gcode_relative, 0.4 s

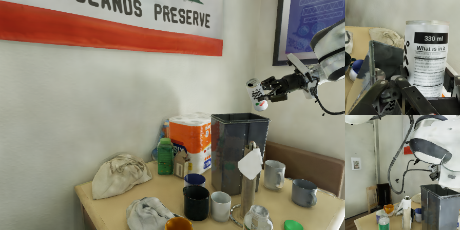R 692 -225 456, 72 59 -38, 69 -52 51, 52. Camera 260 569 538, 77 -60 -20, -61 -79 0

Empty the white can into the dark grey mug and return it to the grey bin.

G91 G1 X-37.5 Y-24.1 Z-10.5 A-5.3 B-5.7 C2.9 S52.5
